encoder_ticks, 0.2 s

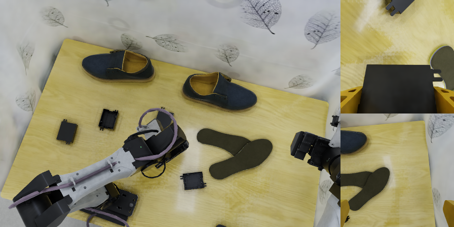R joints -13 76 98 -84 -6 -10, 274 -274 315, 48 0 -88, -1 -100 -1, 94. L joints -38 67 34 -33 0 -89, 202 74 67, 33 -25 -91, 71 -57 41, 64. Camera 29 23 1051, 27 9 -96, 32 -95 0
1896,2916,3163,1097,1978,1930,94,1617,2811,2440,1669,2049,1032,64

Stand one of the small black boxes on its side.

1896,2916,3163,1097,1978,1930,94,1533,2842,2434,1693,1872,1049,23
